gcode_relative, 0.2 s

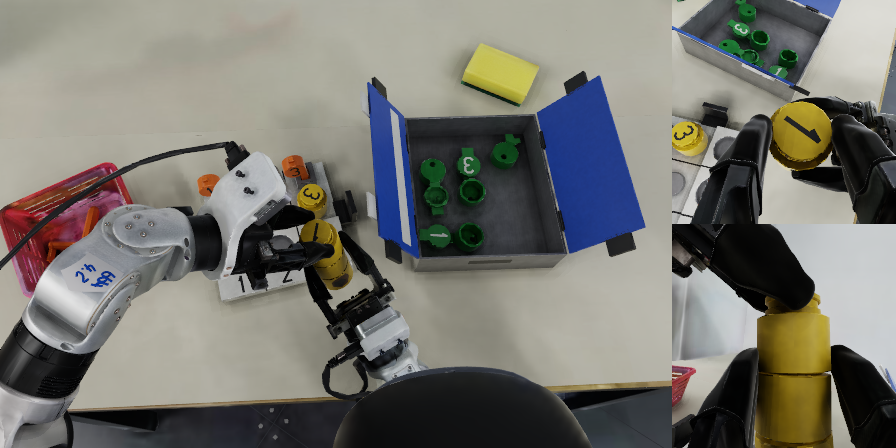R 281 57 159, 75 47 47, 47 -87 13, 41. L 286 69 198, 27 -81 -52, -90 -40 14, 31. Camera 76 54 682, 41 -2 -91, -4 -100 0

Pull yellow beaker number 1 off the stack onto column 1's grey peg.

T1 G91 G1 X0.0 Y0.0 Z0.0 A0.0 B0.0 C0.0 S53.5
T2 G91 G1 X0.0 Y0.0 Z0.0 A0.0 B0.0 C0.0 S0.0
